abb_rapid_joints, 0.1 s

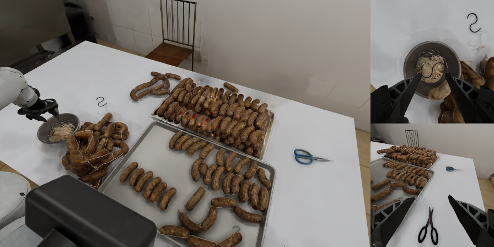R joints -124 -78 153 -122 1 28 81, 262 -405 184, 77 30 -57, 38 -92 2, 82. L joints 25 -4 -5 -52 -117 59 15, 311 723 132, 17 17 -97, 70 -72 0, 59. Camera 76 -101 787, 58 28 -77, 44 -90 0
T_ROB_R: MoveAbsJ [-123.7,-77.8,153.2,-121.7,0.6,28.2,80.8], vmax, fine, tool0;
T_ROB_R: g_MoveTo 82.2;
T_ROB_L: MoveAbsJ [24.8,-3.5,-5.5,-51.7,-116.6,59.4,15.1], vmax, fine, tool0;
T_ROB_L: g_MoveTo 58.7;

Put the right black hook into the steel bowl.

Stop;
